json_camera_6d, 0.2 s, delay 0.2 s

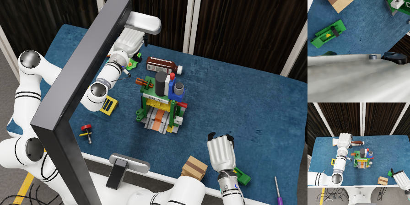R 232 157 1391, 14 -1 99, -41 -91 5, 91, tips -14 50 144, -26 155 140, -27 81 80, -45 84 77, -63 89 72. L -39 -179 1419, 43 29 85, 35 -93 14, 45, tips 11 72 142, 25 133 141, 30 85 81, 49 88 78, 67 93 74. Camera 1502, 0 -50 -87
{"right": {"position": [0.232, 0.157, 1.391], "rotation": [-0.901, 0.413, 0.134, -0.411, -0.911, 0.046], "gripper": 0.091, "thumb": [-0.014, 0.050, 0.144], "index": [-0.026, 0.155, 0.140], "middle": [-0.027, 0.081, 0.080], "ring": [-0.045, 0.084, 0.077], "little": [-0.063, 0.089, 0.072]}, "left": {"position": [-0.039, -0.179, 1.419], "rotation": [-0.833, -0.238, 0.500, 0.349, -0.926, 0.141], "gripper": 0.045, "thumb": [0.011, 0.072, 0.142], "index": [0.025, 0.133, 0.141], "middle": [0.030, 0.085, 0.081], "ring": [0.049, 0.088, 0.078], "little": [0.067, 0.093, 0.074]}}

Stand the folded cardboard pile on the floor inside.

{"right": {"position": [0.213, 0.179, 1.397], "rotation": [-0.828, 0.533, 0.171, -0.525, -0.846, 0.093], "gripper": 0.096, "thumb": [-0.014, 0.051, 0.144], "index": [-0.026, 0.154, 0.141], "middle": [-0.027, 0.081, 0.080], "ring": [-0.045, 0.084, 0.077], "little": [-0.063, 0.089, 0.072]}, "left": {"position": [-0.084, -0.197, 1.427], "rotation": [-0.839, -0.260, 0.478, 0.347, -0.932, 0.103], "gripper": 0.052, "thumb": [0.011, 0.072, 0.142], "index": [0.025, 0.132, 0.141], "middle": [0.030, 0.085, 0.081], "ring": [0.049, 0.088, 0.078], "little": [0.067, 0.093, 0.074]}}
